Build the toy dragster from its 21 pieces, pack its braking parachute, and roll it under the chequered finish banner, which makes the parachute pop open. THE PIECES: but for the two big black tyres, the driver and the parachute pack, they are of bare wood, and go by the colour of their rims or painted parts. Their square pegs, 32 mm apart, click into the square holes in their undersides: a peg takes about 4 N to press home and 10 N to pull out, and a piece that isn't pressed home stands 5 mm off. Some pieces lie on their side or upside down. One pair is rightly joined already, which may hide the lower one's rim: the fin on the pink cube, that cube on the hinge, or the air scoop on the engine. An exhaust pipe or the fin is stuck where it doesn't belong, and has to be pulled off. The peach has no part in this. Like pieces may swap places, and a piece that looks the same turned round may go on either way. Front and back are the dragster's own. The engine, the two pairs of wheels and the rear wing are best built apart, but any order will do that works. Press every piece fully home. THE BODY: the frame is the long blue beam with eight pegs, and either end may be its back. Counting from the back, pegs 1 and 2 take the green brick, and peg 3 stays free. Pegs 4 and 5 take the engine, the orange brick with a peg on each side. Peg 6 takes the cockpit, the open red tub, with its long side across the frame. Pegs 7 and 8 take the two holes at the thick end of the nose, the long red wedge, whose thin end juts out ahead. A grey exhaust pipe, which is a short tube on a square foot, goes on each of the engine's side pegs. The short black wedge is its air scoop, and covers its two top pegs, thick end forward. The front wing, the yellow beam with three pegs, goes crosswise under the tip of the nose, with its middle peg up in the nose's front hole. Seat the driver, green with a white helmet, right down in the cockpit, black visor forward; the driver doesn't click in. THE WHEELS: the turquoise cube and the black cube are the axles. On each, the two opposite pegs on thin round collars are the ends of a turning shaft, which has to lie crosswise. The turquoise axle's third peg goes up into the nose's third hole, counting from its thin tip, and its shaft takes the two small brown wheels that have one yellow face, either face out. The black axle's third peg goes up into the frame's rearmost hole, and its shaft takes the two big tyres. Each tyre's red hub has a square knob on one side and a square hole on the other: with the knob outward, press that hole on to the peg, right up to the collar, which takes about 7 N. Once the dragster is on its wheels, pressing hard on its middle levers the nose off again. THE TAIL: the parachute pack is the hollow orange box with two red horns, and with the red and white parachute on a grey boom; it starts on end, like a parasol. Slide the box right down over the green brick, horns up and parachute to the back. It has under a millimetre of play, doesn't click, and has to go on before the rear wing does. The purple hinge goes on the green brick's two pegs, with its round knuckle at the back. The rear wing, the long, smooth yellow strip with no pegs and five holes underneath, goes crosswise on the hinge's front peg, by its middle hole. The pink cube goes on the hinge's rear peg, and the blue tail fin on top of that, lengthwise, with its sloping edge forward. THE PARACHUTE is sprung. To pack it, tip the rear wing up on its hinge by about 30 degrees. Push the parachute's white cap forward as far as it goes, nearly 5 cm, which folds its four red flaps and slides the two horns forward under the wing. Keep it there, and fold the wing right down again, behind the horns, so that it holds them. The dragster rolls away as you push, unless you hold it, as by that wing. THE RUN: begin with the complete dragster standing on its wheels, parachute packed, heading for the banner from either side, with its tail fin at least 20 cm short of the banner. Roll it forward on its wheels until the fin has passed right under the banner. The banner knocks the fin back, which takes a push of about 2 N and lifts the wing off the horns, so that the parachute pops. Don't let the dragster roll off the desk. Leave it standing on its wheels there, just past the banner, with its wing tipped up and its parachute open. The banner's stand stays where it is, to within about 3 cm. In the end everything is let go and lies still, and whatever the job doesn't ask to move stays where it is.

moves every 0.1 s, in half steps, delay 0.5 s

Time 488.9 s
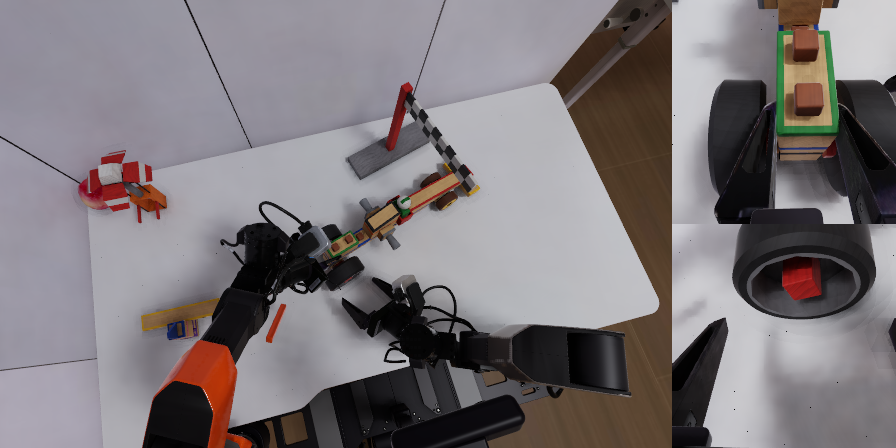C574 R508692267430539560571551549092 L497682285568560542556494417031

L499510496
L501510496
L501510496
L501510496
L501510496
L499502498500500500490
L499492502501498498490
L490494494
L484496488
L477496484
L477496484
L477496484
L477498486
L487498489500500500514
L495498495500500500508
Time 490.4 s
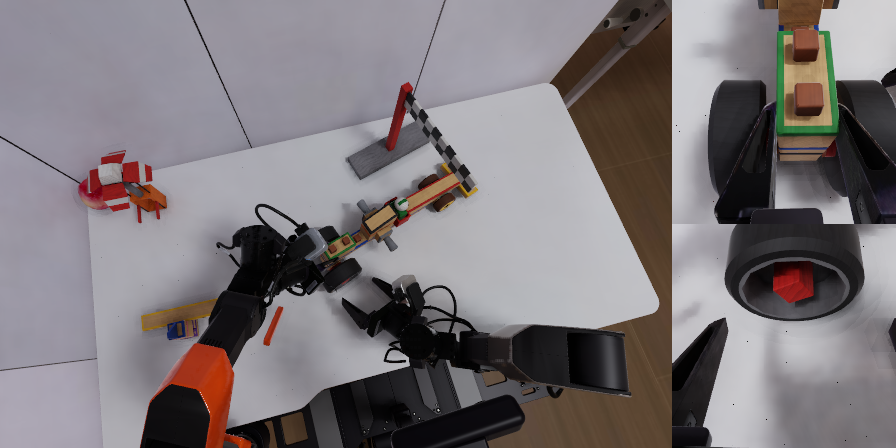C574 R508692267430539560571551549092 L496682284568560542556494417031

L498496499500500500506
L501488504
L501488504
L502488506
L502488506
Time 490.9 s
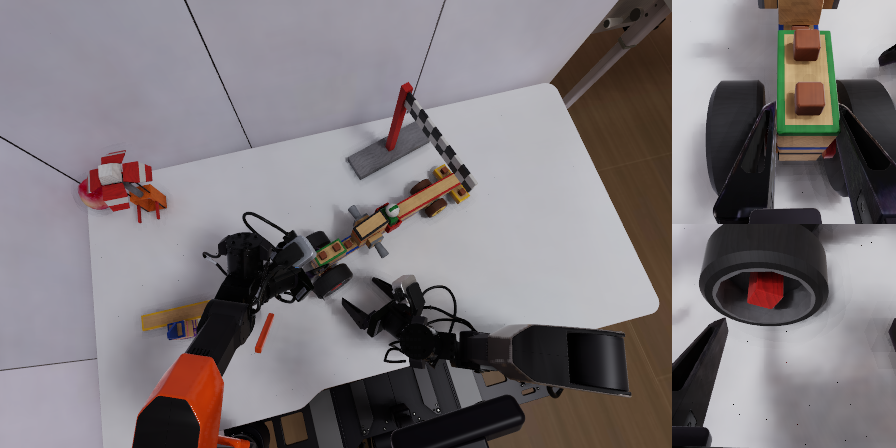C574 R508692267430539560571551549092 L491683281568560541556493418035

L502488506
L496472501
L489458497
L474436497506498498500
L461416503510496497500
L449426527512486497500
L444446545512476499500
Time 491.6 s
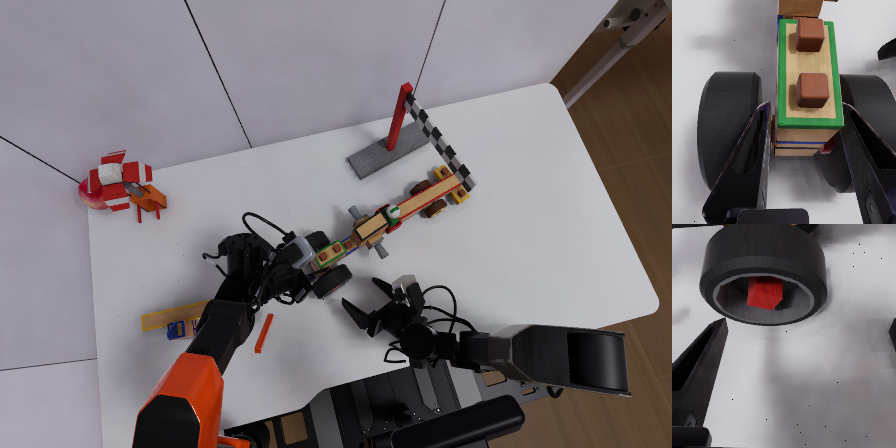C574 R508692267430539560571551549092 L491684280568561540557492418039

L442464552510474499500
L462474535508484500500
L458470537510484499500
L449468539510480499500
L438464546513476501500
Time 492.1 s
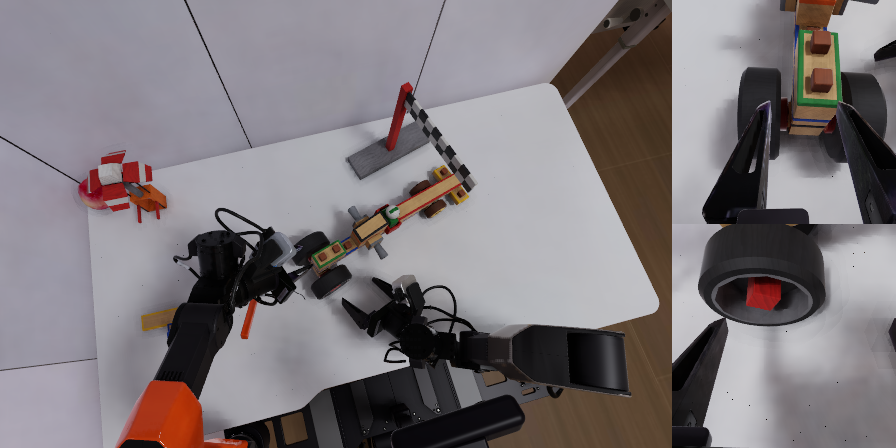C574 R508692267430539560571551549092 L482672281565561545562493421039

L436464545514474498506
L435464543514474498506
L436468539513476501500
L435468537513476501500
L431468536514474498500
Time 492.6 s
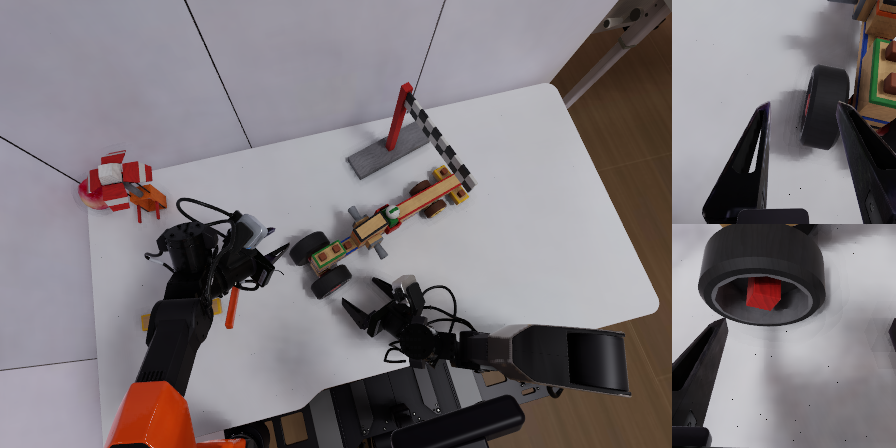C574 R508692267430539560571551549092 L470668289556559558575495433039

L434468533514476498500
L432470531513476501507
L429472530513476501507
L433472527515478500500
L430474526514478498505
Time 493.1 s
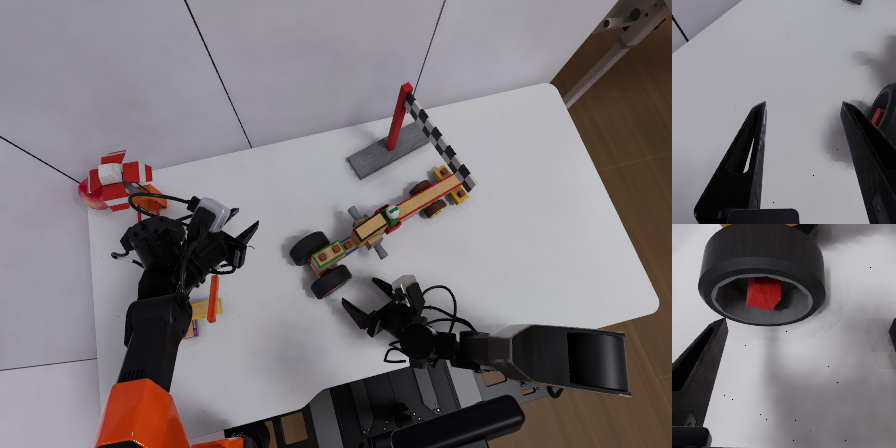C574 R508692267430539560571551549092 L455663298542555573587498451044

L428474524514476498505
L429476522515476500500
L428476518515476500500
L426480517515476500500
L427484514513478501500
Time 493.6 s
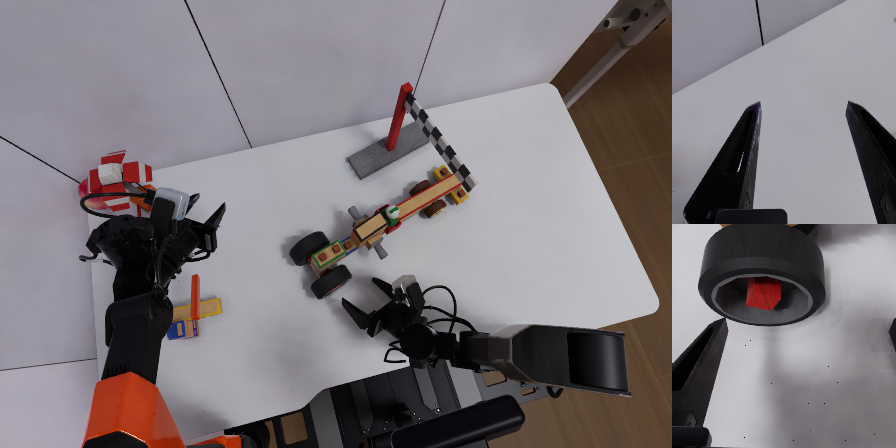C574 R508692267430539560571551549092 L439659304526549583596500470051

L428486512512478499500
L426484510514478498500
L424482511515478500500
L430484509515480500500
L440484508513484501500
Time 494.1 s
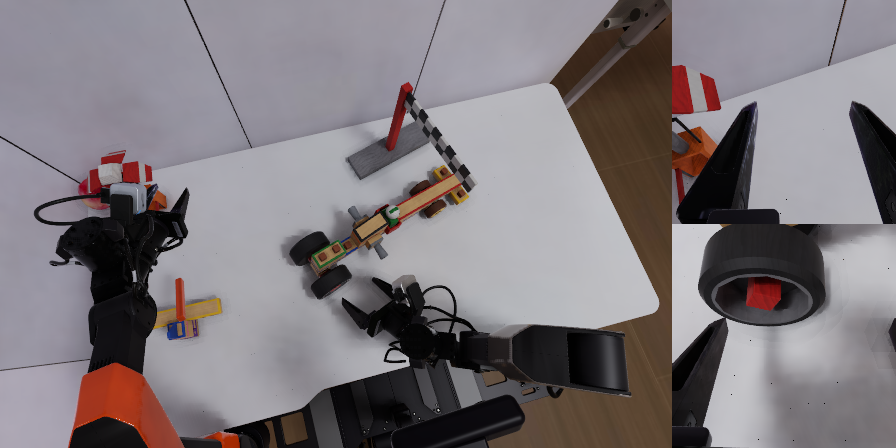C574 R508692267430539560571551549092 L421656309508541591600501491054

L452484505511486503500
L460482505511488503500
L470482504511492501500
L482486503506496500500
L484486502507496502500
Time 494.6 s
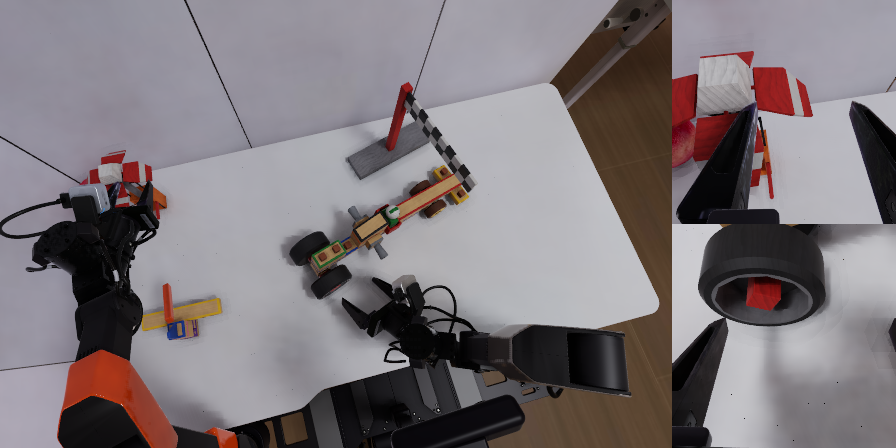C574 R508692267430539560571551549092 L404655311491534594599498510054

L485482504509496502500
L482484503507496502500
L484486502507496502500
L484484502507496502500
L484482502507498502500
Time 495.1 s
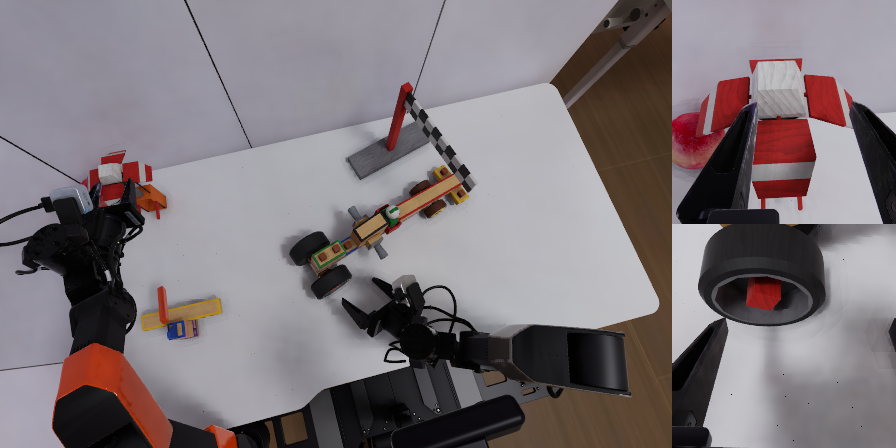C574 R508692267430539560571551549092 L396655311483530594598498518054

L488484503507498502500
L495484504507500502500
L501484504
L502484501
L501484502
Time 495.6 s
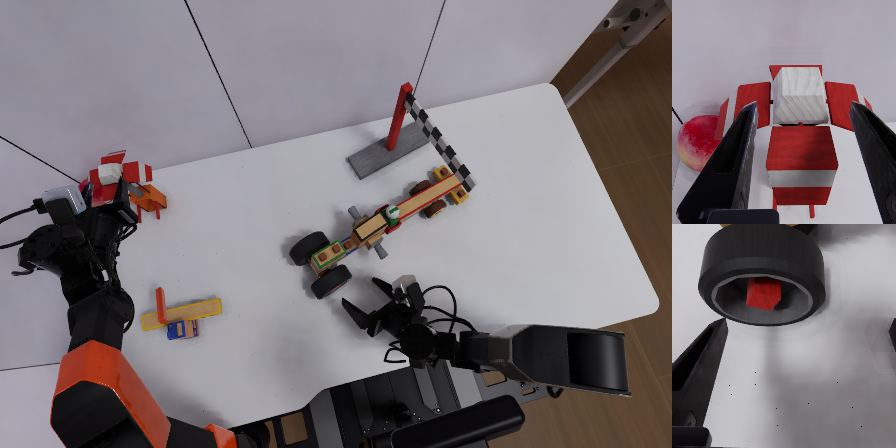C574 R508692267430539560571551549092 L392655311480528594597497522054

L501484502
L502488501
L500492500
L500494500
hold
hold
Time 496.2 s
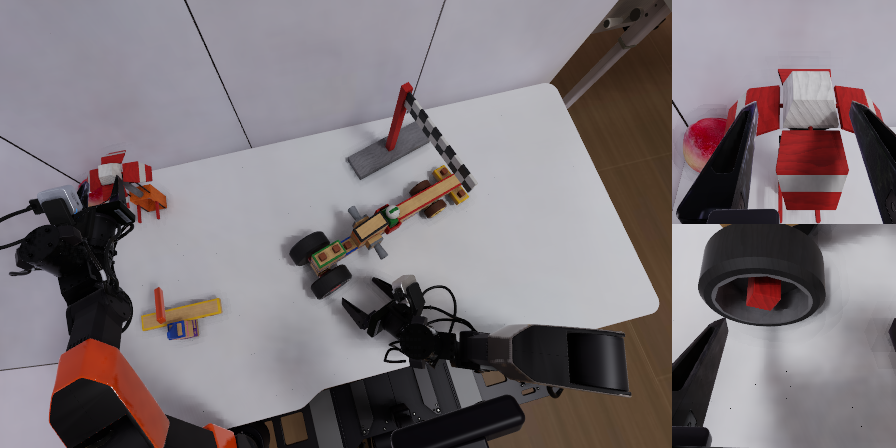C574 R508692267430539560571551549092 L391655312479527594597497523054

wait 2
L507492510
L514486519501502504500
L511498526
L508518529
L501530525
L502528520
L503510512500500500460
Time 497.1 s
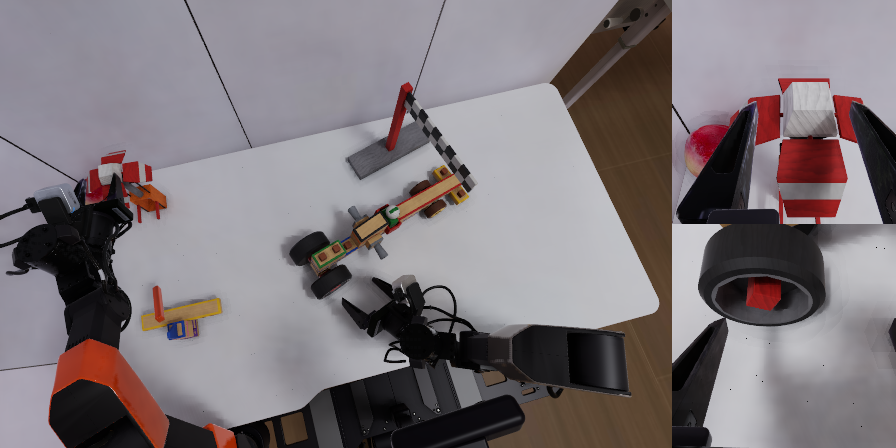C574 R508692267430539560571551549092 L391652313479525594597498523054

L505498505502502501460
L502478501502502501460
L499464498500500500472
L513442486502492501472
L528422474503486503472
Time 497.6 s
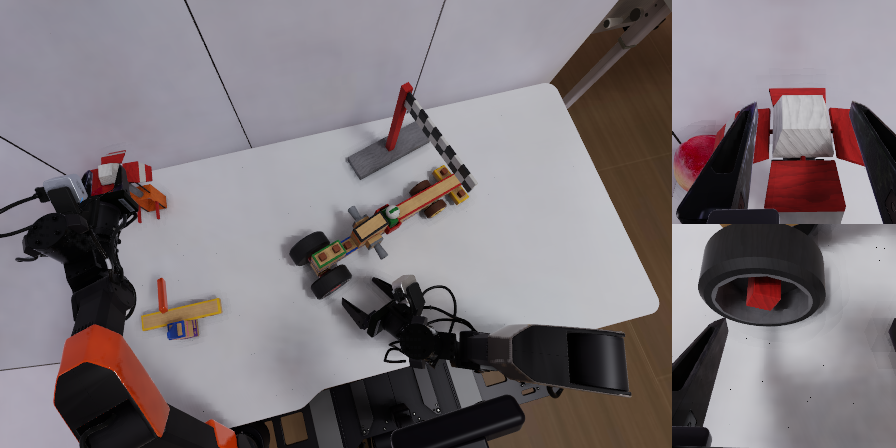C574 R508692267430539560571551549092 L391655317479525595598498522048

L549434459502482501490
L560454454504482501490
L561474452502482499490
L561488450500482500490
L562492447500480500490
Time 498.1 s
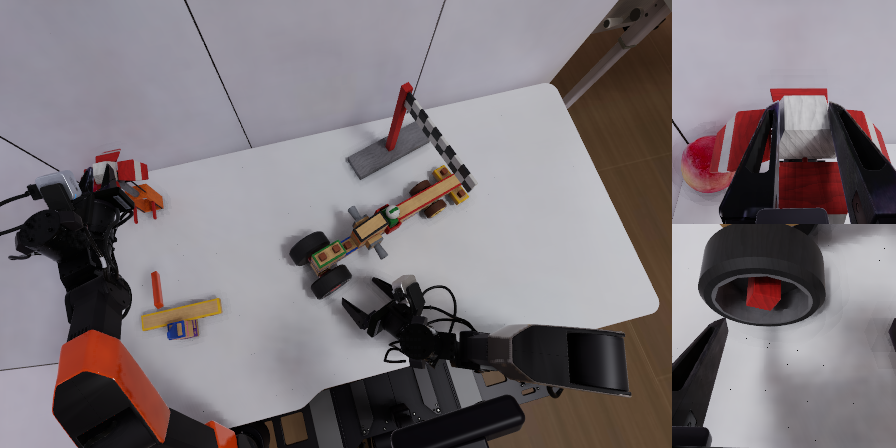C574 R508692267430539560571551549092 L392650316475526593596498526029

L562496447500482500490
L563502449502482499490
L560508448502480499490
L558512455499484498490
L552516463499488498490
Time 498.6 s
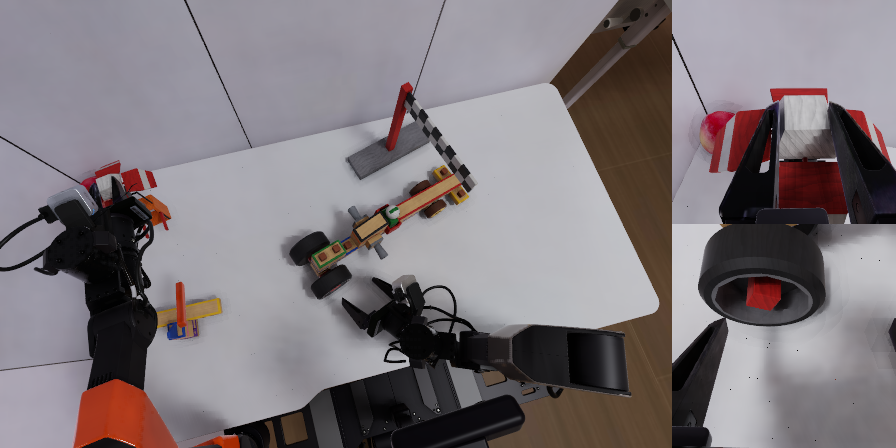C574 R508692267430539560571551549092 L402641304457524587589498545029

L543520467500490500490
L536520473500492500490
L530518479500492500490
L524512483500494500490
L518506491
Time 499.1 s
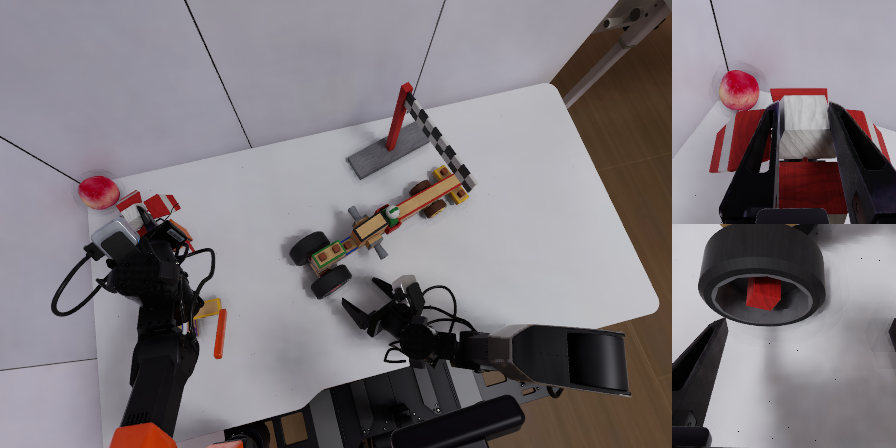C574 R508692267430539560571551549092 L414643292441525577579497561029

L512508492500498500490
L509510493
L510512493500498500490
L510512493
L511514495500496500490
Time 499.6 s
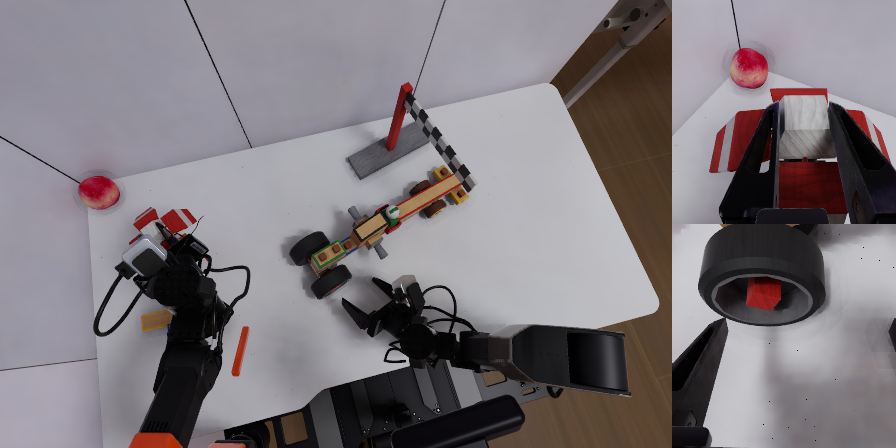C574 R508692267430539560571551549092 L420647286435525572574498567029

L509512495
L508508500
L506504498
hold
hold
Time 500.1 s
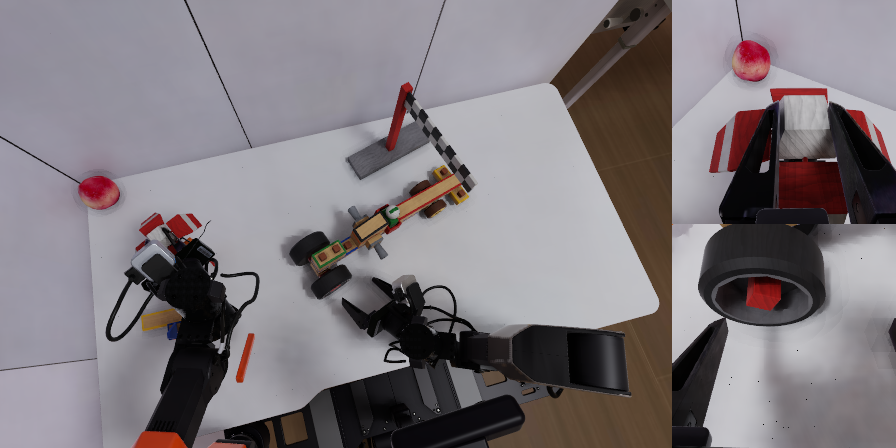C574 R508692267430539560571551549092 L421649284433525570572497569028

hold
hold
hold
hold
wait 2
L500512500498500501490
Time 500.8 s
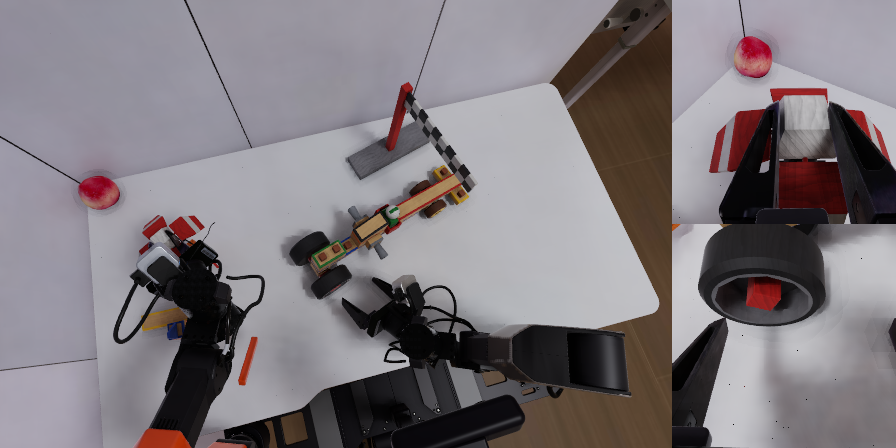C574 R508692267430539560571551549092 L422650284433525570571497570028

L500524500496500501490
L500526500
L500524500
L500516500
L500514500
L500508500498500501527
L500504500498500501527
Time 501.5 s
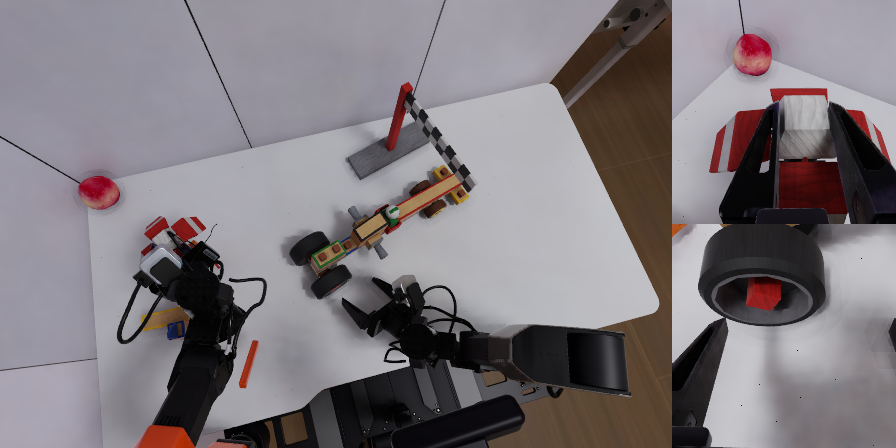C574 R508692267430539560571551549092 L423652284433525570571498570028

L500504500498500501522
L500504500498500501505
hold
hold
hold
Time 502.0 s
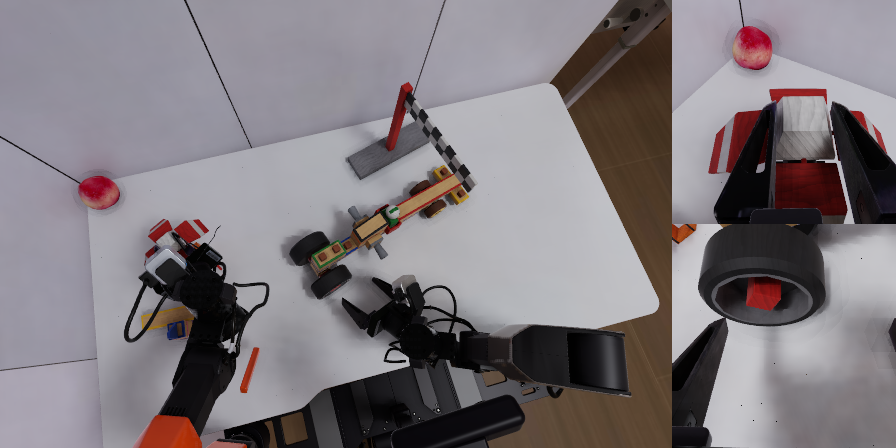C574 R508692267430539560571551549092 L423655284433525569571498570041

L507484490
L516466481
L526458482495504505500
L532462487491506511500
L534486497480510516500
L534502503472514520500
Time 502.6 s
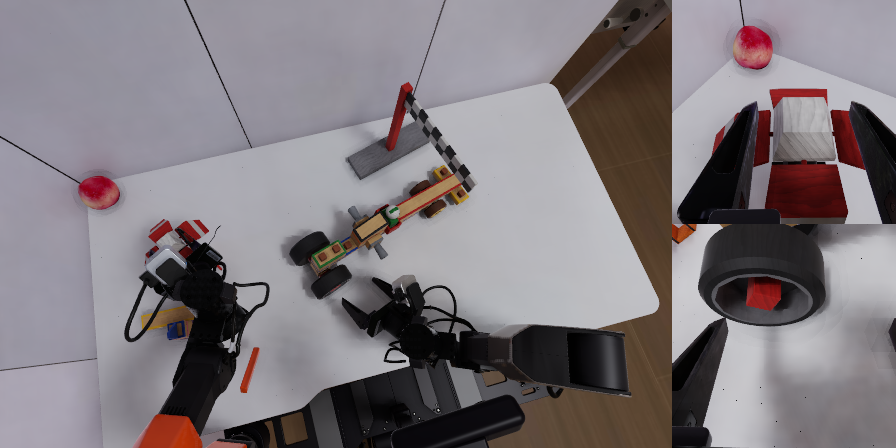C574 R508692267430539560571551549092 L423656283432526569571499570054

L530508504472514520500
L530508504472512520500
L528506505472512520500
L528506505472514520500
L526508503473514522500
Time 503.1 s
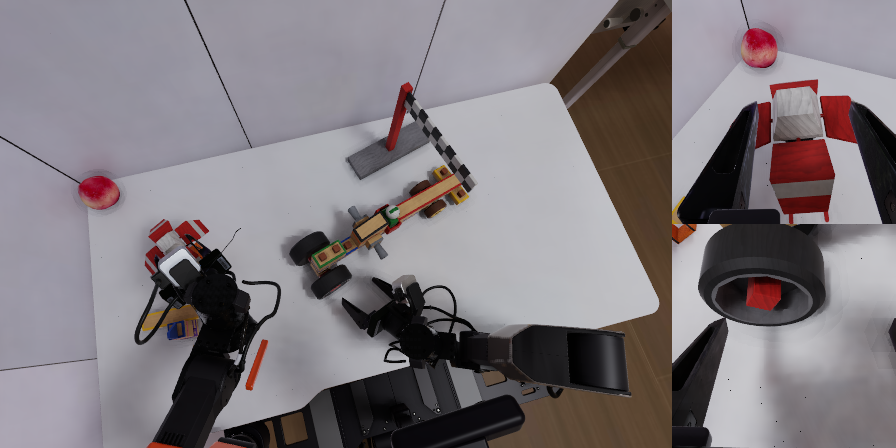C574 R508692267430539560571551549092 L429650280433528569574514566054

L523508502473514522500
L523510502472514520500
L521508502474514520500
L519508503474514520500
L519510501474514520500
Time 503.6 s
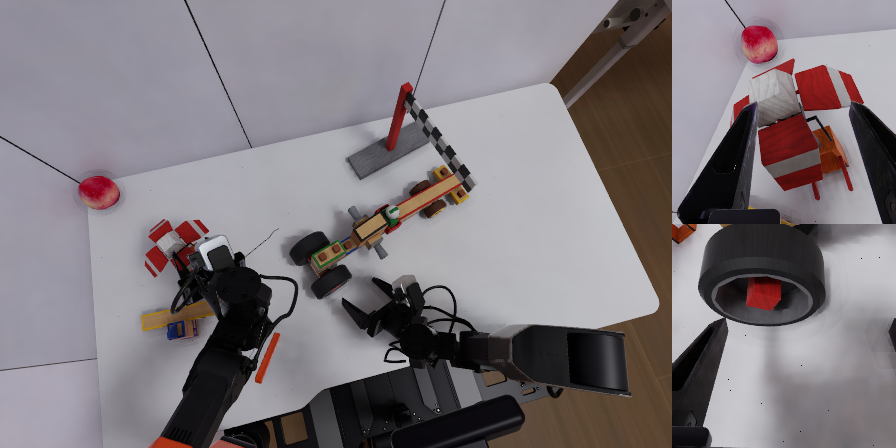C574 R508692267430539560571551549092 L435653281435533568575543551054

L517510501473514522505
L517510501473514522505
L517512501474516520505
L517514501474518518500
L515514500474516518500
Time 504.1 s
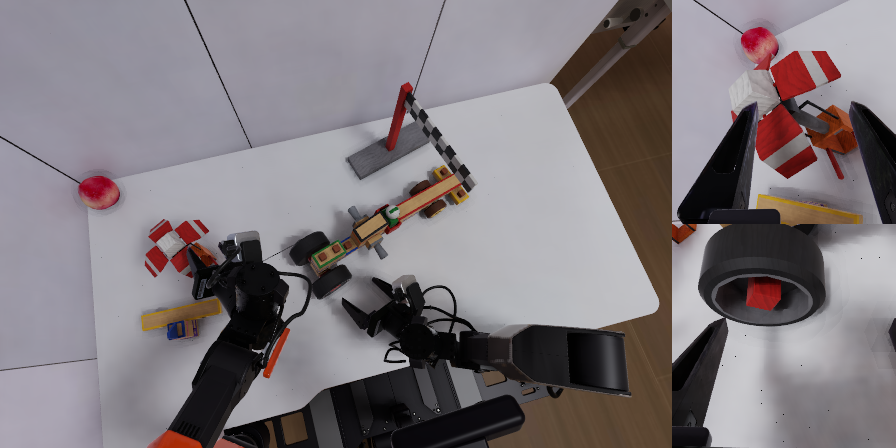C574 R508692267430539560571551549092 L440656281437537568569566528054

L512512499474516520500
L510514499472518520500
L508514500474518520500
L508514500474516520500
L508516498474516518500
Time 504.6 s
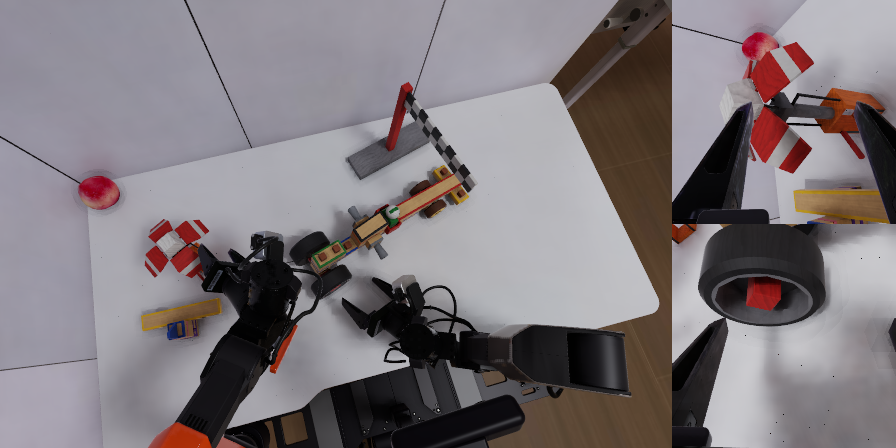C574 R508692267430539560571551549092 L444659281439542567557582502060

L504518499472518518500
L498518499474516518500
L495518497474516520505
L495518495474516520505
L495518495474518518505
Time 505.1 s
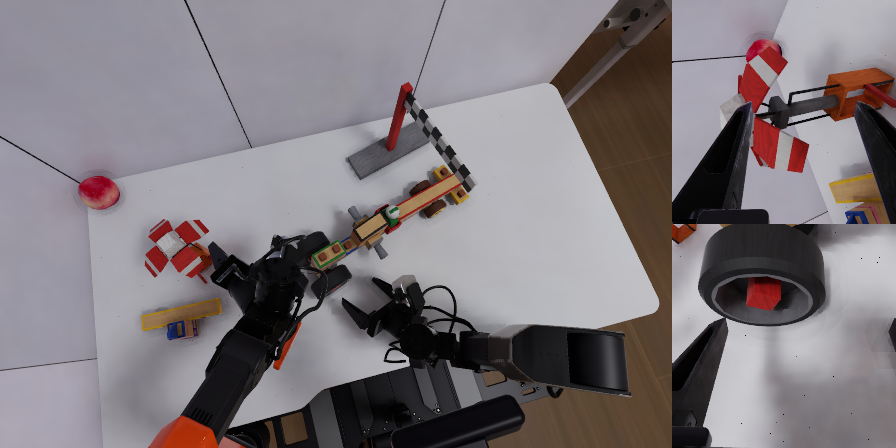C574 R508692267430539560571551549092 L446663280440546565540588474060

L495520495474518518500
L493520496476516517500
L491520496474518518500
L488522495474518518500
L486522494476518517500
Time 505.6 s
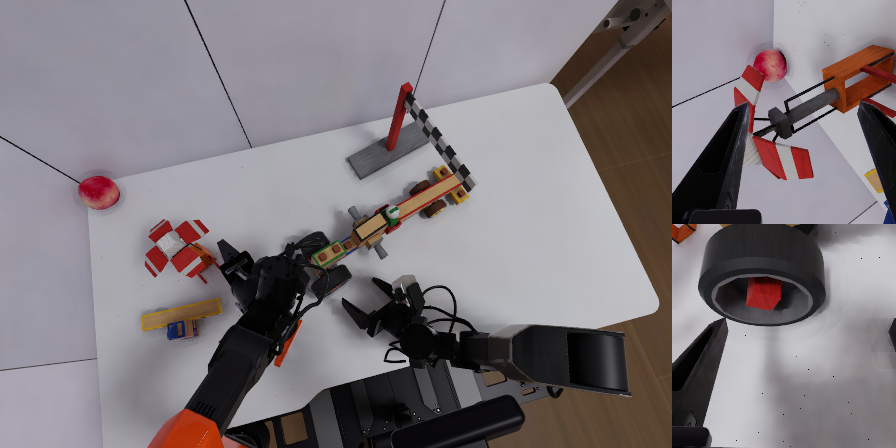C574 R508692267430539560571551549092 L447666280442551564518584449064

L486524494474518518500
L486522494476518517500
L484522494476520517500
L481522493475520515500
L479522493475518515500
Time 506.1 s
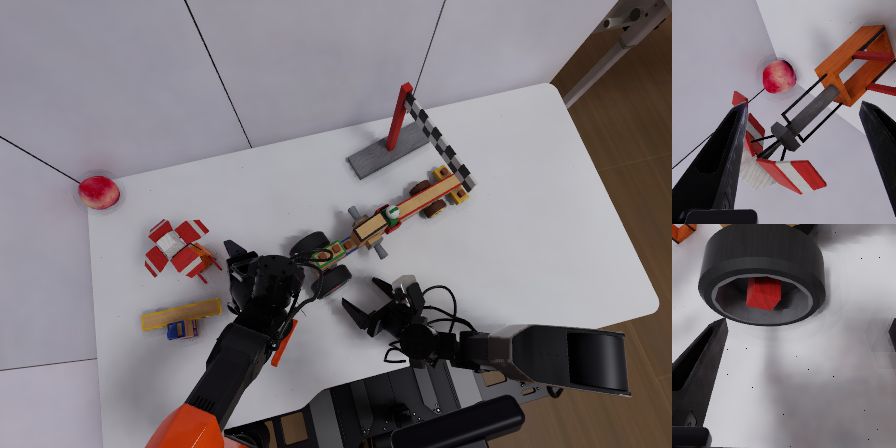C574 R508692267430539560571551549092 L446671279445556562494572430066

L479520493476518517500
L479522493477520515500
L478524494477520515500
L473522493477520515500
L473524493475520515500
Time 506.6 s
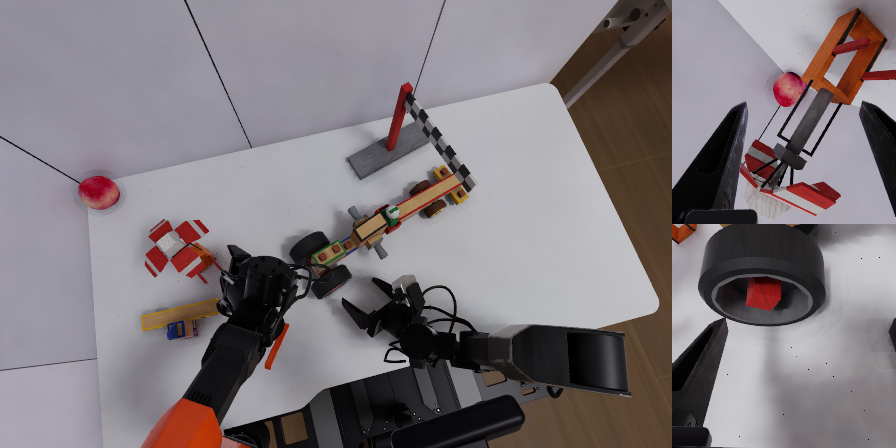C574 R508692267430539560571551549092 L443676278447561559470551420066

L473524491477520515500
L475522492478518512500
L479516493486510508500
L482512497490508507500
L484512496491510507500
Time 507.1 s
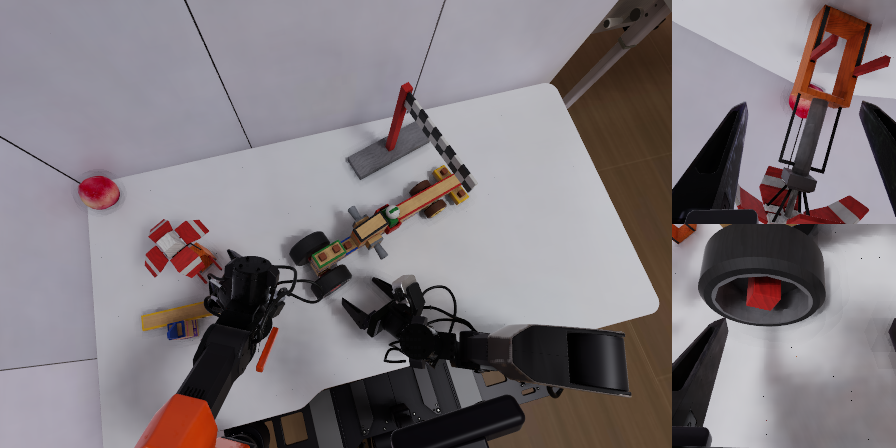C574 R508692267430539560571551549092 L439681277449565556447527420066

L484512494491510505500
L484510496491506505500
L484508496491506505500
L485508498491508505500
L487506497493506504500
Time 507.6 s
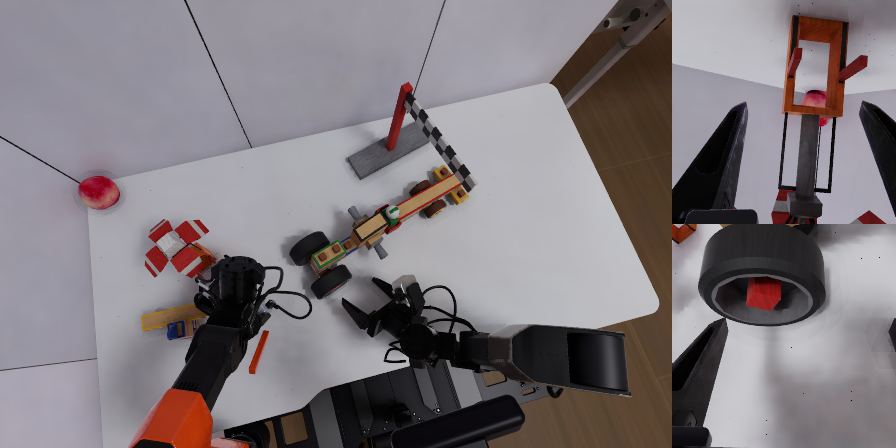C574 R508692267430539560571551549092 L435686276450568553434510425066

L491504498
L496502499
hold
hold
hold
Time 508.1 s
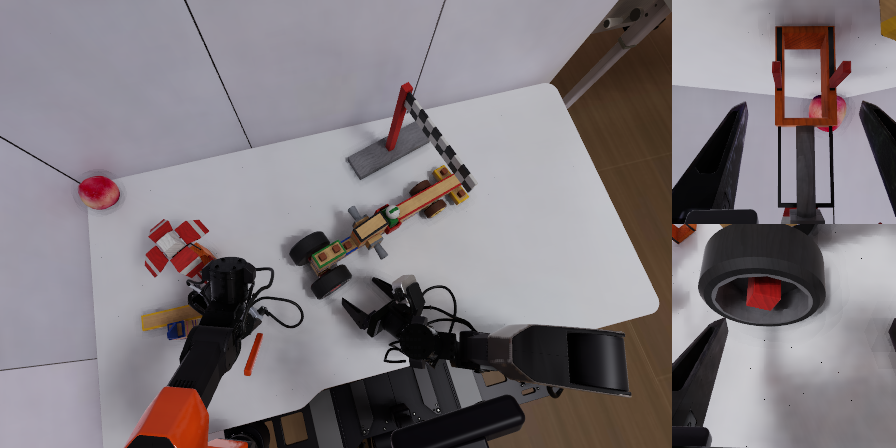C574 R508692267430539560571551549092 L432688275451570552428501430066

hold
hold
L495510504501496498500
L488518510501494496500
L481528514497496497500
